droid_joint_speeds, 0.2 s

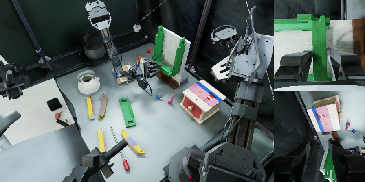R joints -55 -38 11 1 88 -40, 187 -337 356, 37 27 -89, -91 29 -29, 31. L joints -1 30 24 105 78 -55, 195 19 133, 93 -35 -2, -1 2 -100, 25. Camera -311 -529 794, 35 55 -76, 84 -55 -1

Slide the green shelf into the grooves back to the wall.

[0.00, 0.00, 0.00, 0.00, 0.00, 0.00, 0.48, 0.00, -0.05, -0.01, -0.09, -0.08, -0.05, 0.77]
